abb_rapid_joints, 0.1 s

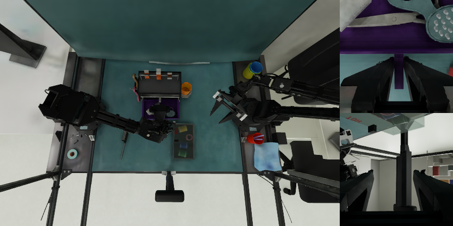R joints -28 -34 55 60 66 78, -51 -207 209, -61 55 -57, -67 -75 -2, 45. L joints -17 27 4 24 69 -119, -51 45 49, 40 2 -91, 2 -100 -1, 10. Camera -154 5 783, 21 -1 -98, 1 -100 1
T_ROB_R: MoveAbsJ [-27.6,-33.7,55.2,60.4,66.4,78.3], vmax, fine, tool0;
T_ROB_R: g_MoveTo 45.4;
T_ROB_L: MoveAbsJ [-17.5,26.6,4.3,24.1,69.4,-119.3], vmax, fine, tool0;
T_ROB_L: g_MoveTo 9.6;

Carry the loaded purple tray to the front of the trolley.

T_ROB_R: g_MoveTo 45.8;
T_ROB_L: MoveAbsJ [-17.2,25.6,6.2,24.8,67.6,-118.5], vmax, fine, tool0;
T_ROB_L: g_MoveTo 0.0;
